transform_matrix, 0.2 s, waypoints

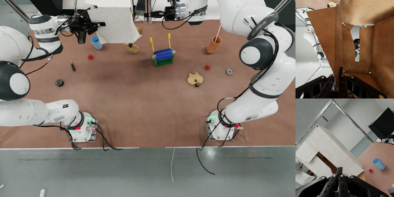R 576 20 426, -4 100 -1, 71 2 -71, 1. L 462 255 479, 1 -100 0, 100 1 0, 4. Camera -151 9 1051, 30 1 -95, -1 -100 -1
right matrix: 0.708 0.705 -0.038 0.576 0.037 0.016 0.999 0.020 0.705 -0.709 -0.015 0.426; gripper: 0.001
left matrix: -0.002 1.000 0.011 0.462 0.001 0.011 -1.000 0.255 -1.000 -0.002 -0.001 0.479; gripper: 0.004

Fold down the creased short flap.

right matrix: 0.704 0.710 -0.024 0.569 0.014 0.020 1.000 0.015 0.710 -0.704 0.004 0.384
left matrix: -0.001 1.000 0.011 0.462 0.001 0.011 -1.000 0.255 -1.000 -0.001 -0.001 0.478; gripper: 0.000
